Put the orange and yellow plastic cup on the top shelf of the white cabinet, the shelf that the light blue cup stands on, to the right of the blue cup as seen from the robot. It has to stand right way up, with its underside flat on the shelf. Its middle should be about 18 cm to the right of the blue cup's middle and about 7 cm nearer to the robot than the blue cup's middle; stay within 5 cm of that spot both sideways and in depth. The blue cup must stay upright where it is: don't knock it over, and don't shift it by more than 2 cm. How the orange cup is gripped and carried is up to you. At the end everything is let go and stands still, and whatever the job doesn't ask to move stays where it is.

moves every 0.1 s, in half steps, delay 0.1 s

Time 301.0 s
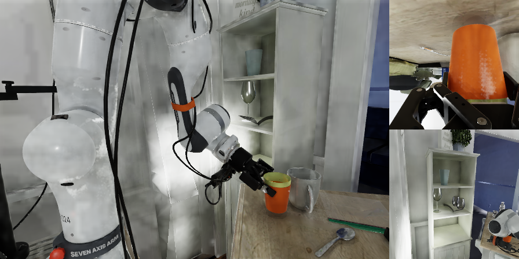C512 R557580388569549446561501579074e470450365

R481328528504474500490
R473316533504470500490
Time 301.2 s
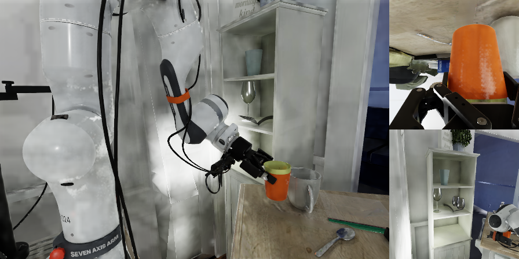C512 R558570391571549449558502582074e462447363

R466312543503468499490
R462312550504466497490
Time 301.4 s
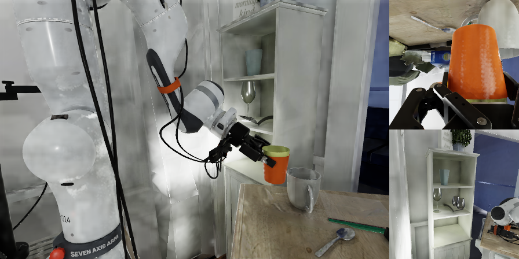C512 R557558394574550454552502585074e449444359

R459318562504466497490
R459326569504466500490
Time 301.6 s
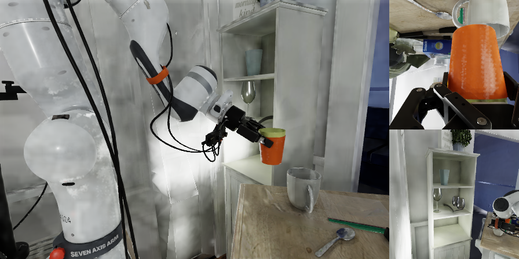C512 R555544398577549460545502589074e437443355

R460334576504466500490
R463340584506466501490
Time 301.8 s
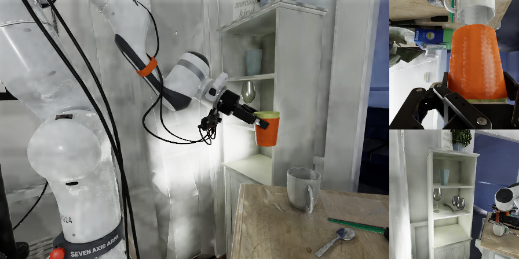C512 R553532404580549466538502593074e426444351

R468342596506466501490
R473344608506466501490
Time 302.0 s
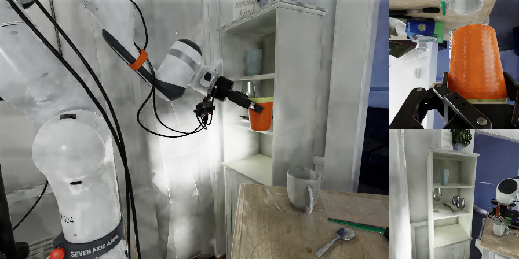C512 R550521409583549473530502595074e420445347

R477350617505466503490
R480356625505466503490
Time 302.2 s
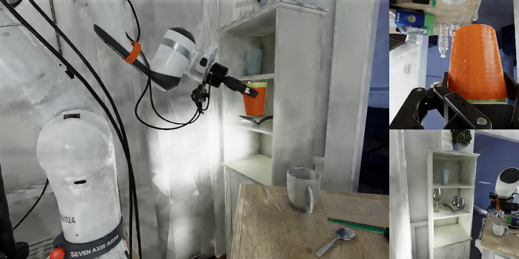C512 R547509417585548480522502597074e416446344

R483362631505466503490
R485368637505466503490
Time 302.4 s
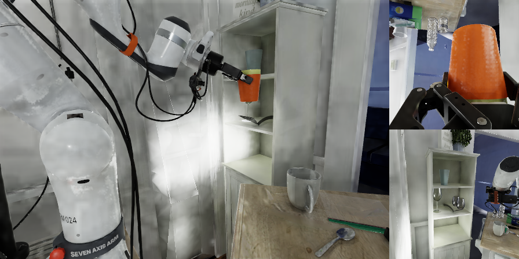C512 R545499425587548487514502599074e416446342

R491376647504466505490
R496384654505466507490
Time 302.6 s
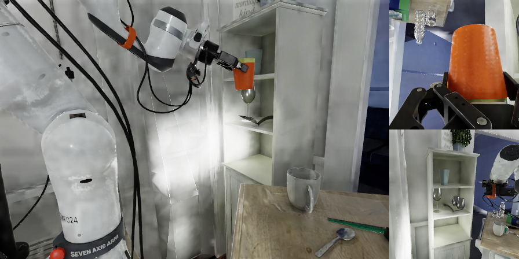C512 R543489434588548494506502600074e416446341

R505396667505466507490
R514406676503468506490
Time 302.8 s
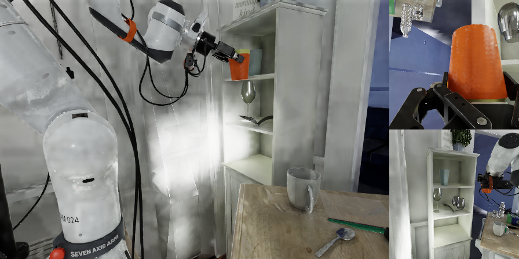C512 R541481444588548502498501600074e419445342

R524426675503470506490
R529444669503472506490
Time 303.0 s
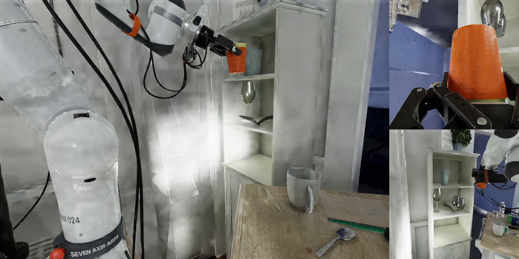C512 R541474454587548508490501599074e424444346

R535464645503476506490
R534474624504480505490
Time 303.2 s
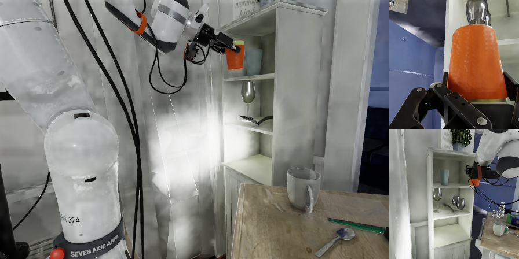C512 R542471465586549514484502599074e430443350

R529480587505486503490
R519480558504490500490
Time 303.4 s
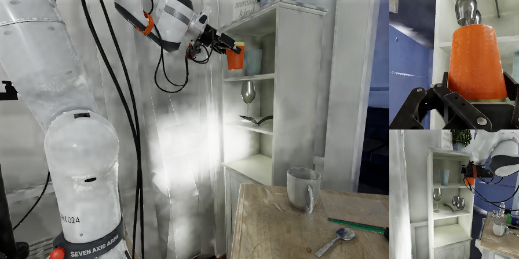C512 R544471472585550517480501598074e436443354

R512478538504492500490
R507474526504494497490
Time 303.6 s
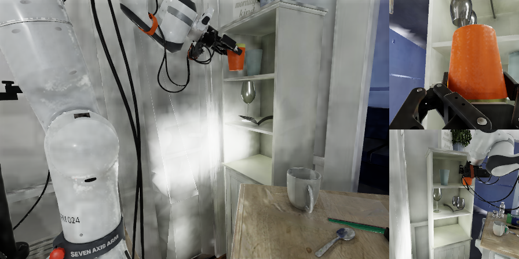C512 R545472475584551518478501598074e438443356

R504474522504494497490
R505476521504496497490
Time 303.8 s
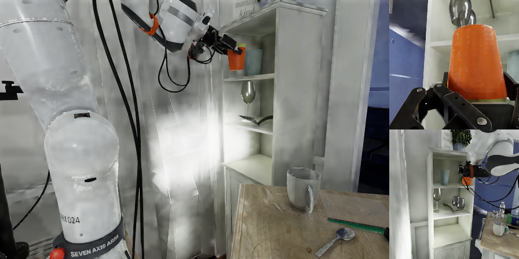C512 R546471476584551519478501598074e439443356

R504482518
R507490513
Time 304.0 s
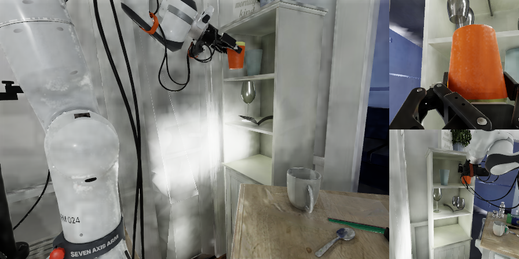C512 R545469477584550520477500597074e439443356

R505498507
R505500503
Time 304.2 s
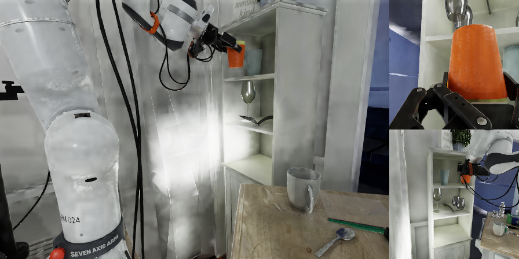C512 R546468478584550521476500597074e440443357

R503500499
R499500497
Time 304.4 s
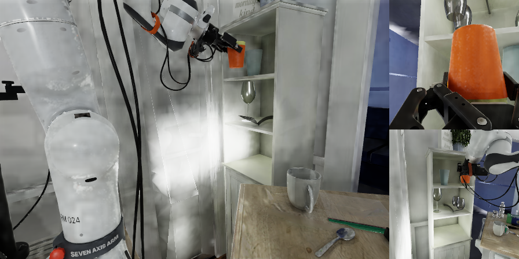C512 R546468478584550521476500597074e440443357

hold
hold
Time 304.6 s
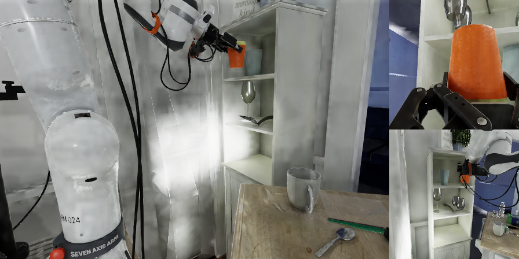C512 R546468478584550521476500597074e440443357

hold
hold
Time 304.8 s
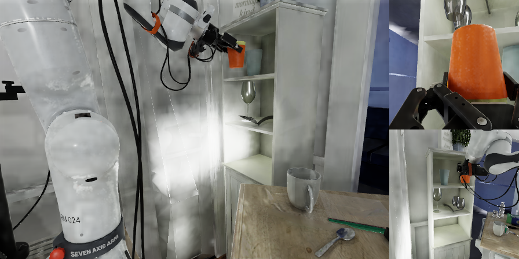C512 R546468478584550521476500597074e440443357

hold
hold
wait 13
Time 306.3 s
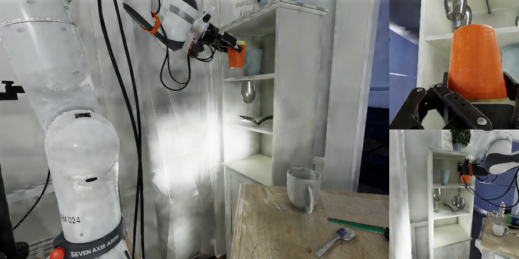C512 R546468478584550521476500597074e440443357

hold
hold
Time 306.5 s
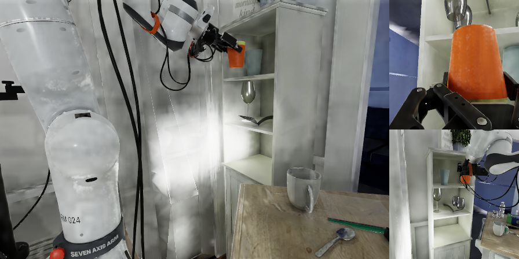C512 R546468478584550521476500597074e440443357

hold
R524500506502506501490
R546502511502512501490
R572502517502522501490
R596504528502528501490
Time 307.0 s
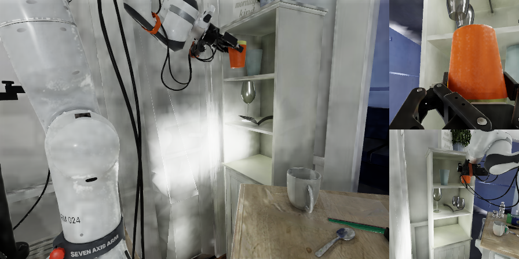C512 R548468477585549518479500598074e441443358

R597504535503526504490
R601506539503526504490
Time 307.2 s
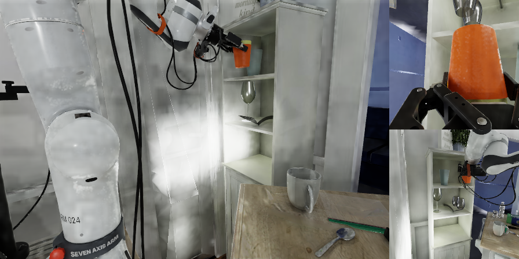C512 R554469476586549513485501599074e445444361

R606506540504528505490
R594502536504526505490
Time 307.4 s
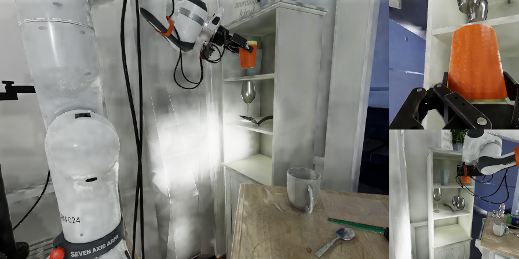C512 R560469477587549507491501600074e451445365

R598506533504528505490
R597508530504528505490
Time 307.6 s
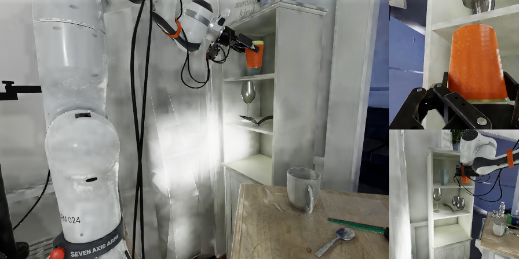C512 R567469478587549502497501600074e457447369

R592510528504526505490
R584516526504520505490
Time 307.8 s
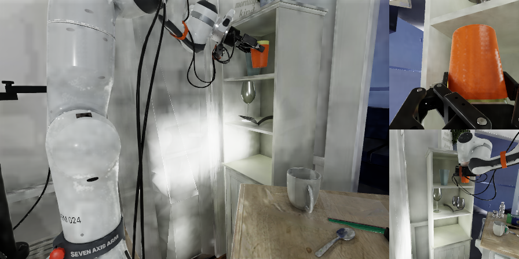C512 R573469478587548497503501600074e462450373

R574518523504516505490
R563518517504512505490
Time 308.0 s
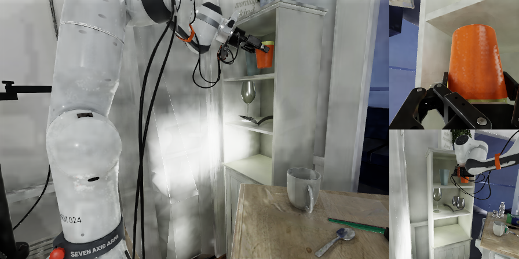C512 R579470479587549493507501600074e466453377

R544512514503510504490
R534516513503506504490
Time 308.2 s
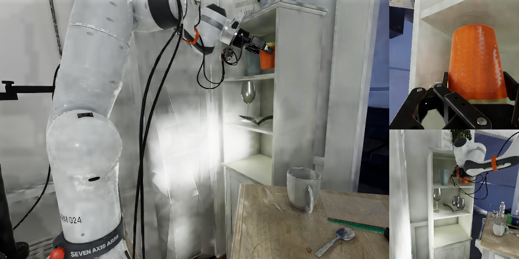C512 R583471480587549492509500600074e469455380

R526518511
R522520509
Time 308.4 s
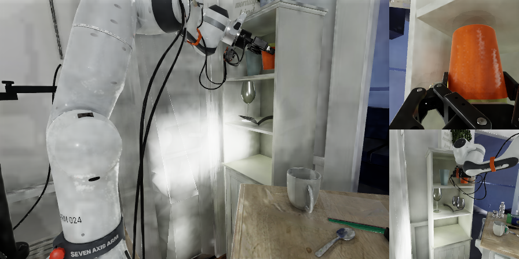C512 R585472480587549491510500599074e471456381

R523522508
R520518508
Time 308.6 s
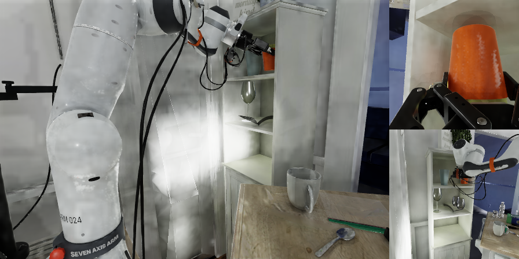C512 R585473480586550491510500599074e471456381

R519518510
R517520511
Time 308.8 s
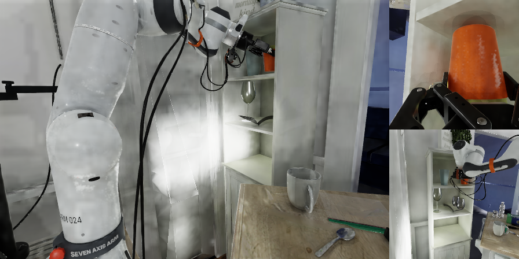C512 R586474480586550490511500599074e472457381

R514522512
R514520512
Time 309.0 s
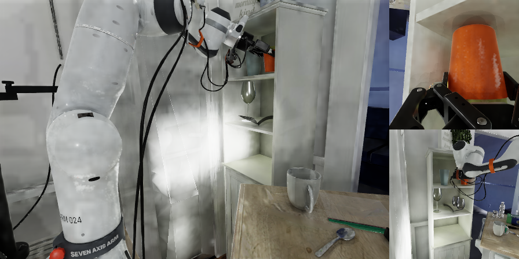C512 R586475480586550490511501599074e472457381

R512516511
R512514511
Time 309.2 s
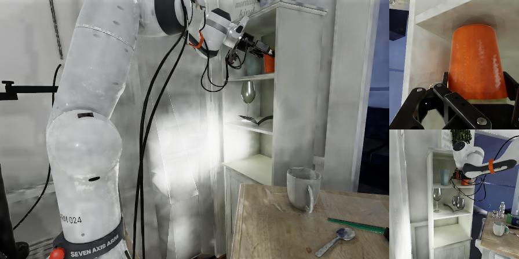C512 R586476480586550490511501599074e472457381

R512510511
R512510511
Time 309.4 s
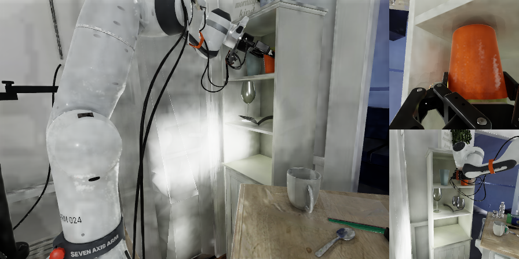C512 R586476480586550490511501599074e472457382

R511510510
R511508510
R509506509
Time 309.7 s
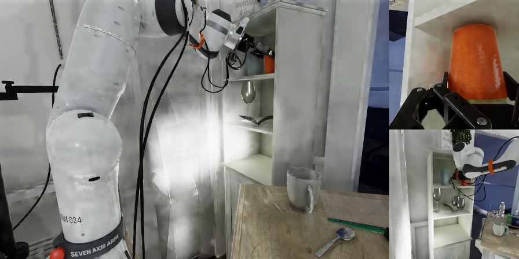C512 R587477480586550490511500599074e472457382

R507502508
R503502506
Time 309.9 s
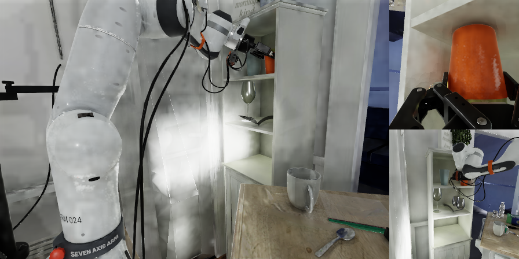C512 R588477480586550490512500599074e473458382

R500502504
hold
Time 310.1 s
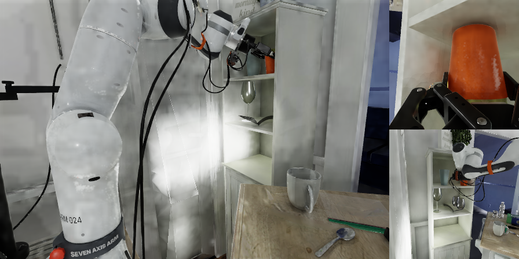C512 R588477481586550490512499599074e473458383

hold
hold
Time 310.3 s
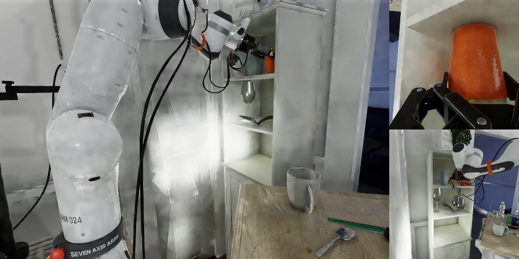C512 R588477481586550491511499599074e474459383

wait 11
R499502497500502500515
R499500497500502500515
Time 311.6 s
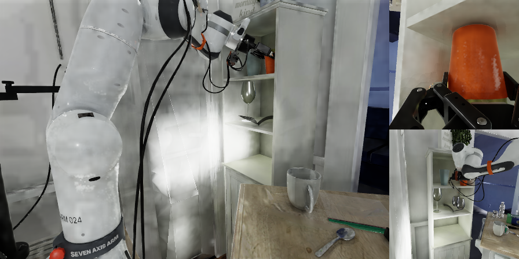C512 R588477481586550491511499599074e474459383

R499500497500502500515
R499500497500502500509
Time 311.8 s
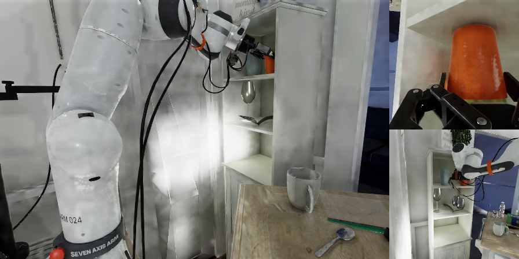C512 R588477482586550491511499599085e474459383

R499498497
R499498497
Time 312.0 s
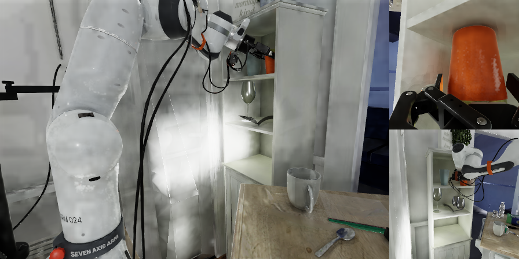C512 R588477481586550490512499599089e474459383

hold
hold
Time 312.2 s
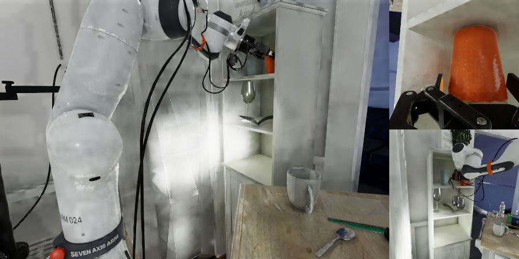C512 R588477481586550490512499599089e474459383

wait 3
R487494500
R474492502
R448486504
